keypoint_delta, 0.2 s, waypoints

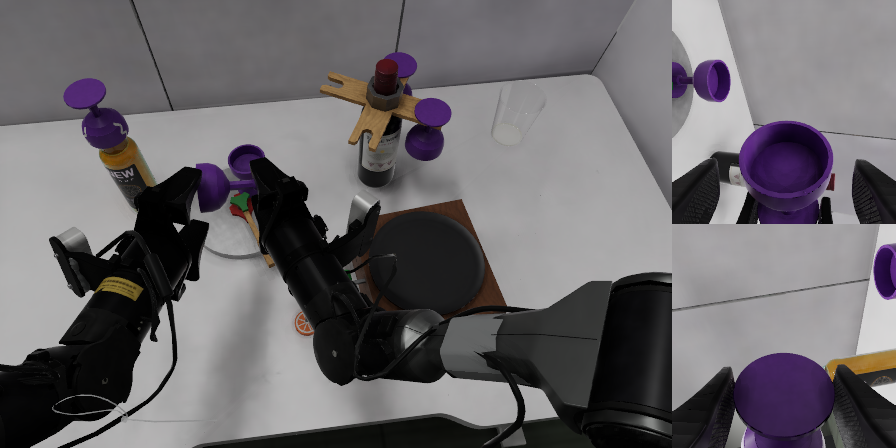R -85 483 339, -47 6 88, -10 99 -13, 49. L -158 469 304, 24 27 93, 8 -96 25, 69. Camera 694, 0 86 51, 100 0 0

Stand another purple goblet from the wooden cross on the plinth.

R500501500499510499501489501 L504504517500495501501504499
